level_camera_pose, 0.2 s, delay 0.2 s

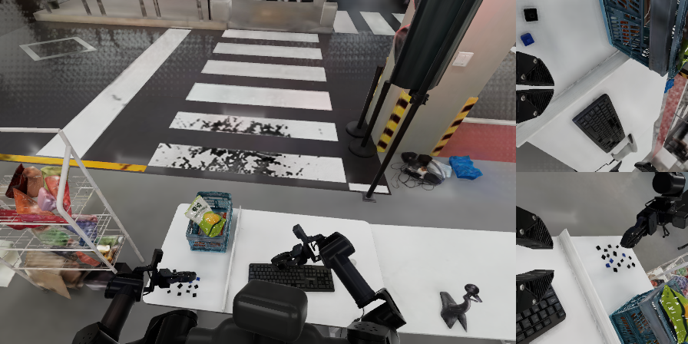R 92 1123 502, -83 55 -10, 21 46 86, 25. L -290 1216 481, 83 50 26, 53 -54 -65, 3. Camera 1332, 1 72 69, 100 -2 0
R523781376417555490521546586025 L427804370583550526553446435003

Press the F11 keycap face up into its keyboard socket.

R523781375417555490521547586024 L422806369578558522554454430018
